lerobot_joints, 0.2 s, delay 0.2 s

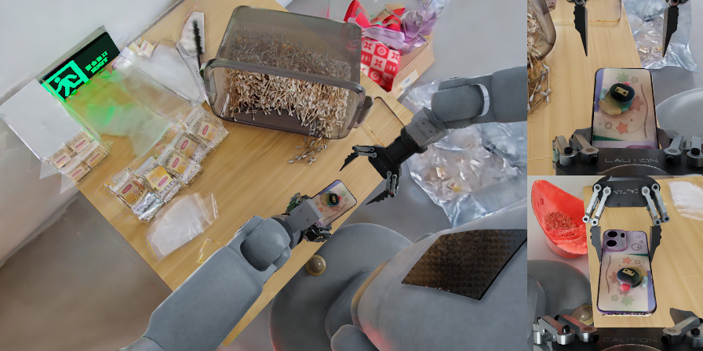R joints -75 24 -6 102 14 6 -34, 218 -167 83, 13 70 -70, 98 -18 0, 100. L joints 1 -58 86 -100 -37 21 11, 236 -74 63, -10 -57 -82, -99 17 0, 76. Camera 220 135 994, 18 -19 -97, -71 -70 0
{"right_j1.pos": -74.5, "right_j2.pos": 24.2, "right_j3.pos": -6.5, "right_j4.pos": 102.0, "right_j5.pos": 14.3, "right_j6.pos": 5.9, "right_j7.pos": -33.6, "right_grip.pos": 99, "left_j1.pos": 0.8, "left_j2.pos": -57.6, "left_j3.pos": 85.8, "left_j4.pos": -99.6, "left_j5.pos": -37.1, "left_j6.pos": 20.9, "left_j7.pos": 10.8, "left_grip.pos": 75}

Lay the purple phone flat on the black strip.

{"right_j1.pos": -78.6, "right_j2.pos": 16.2, "right_j3.pos": -3.8, "right_j4.pos": 104.9, "right_j5.pos": 19.1, "right_j6.pos": 9.3, "right_j7.pos": -32.0, "right_grip.pos": 100, "left_j1.pos": -1.2, "left_j2.pos": -49.5, "left_j3.pos": 88.4, "left_j4.pos": -100.8, "left_j5.pos": -34.1, "left_j6.pos": 14.8, "left_j7.pos": 13.7, "left_grip.pos": 57}
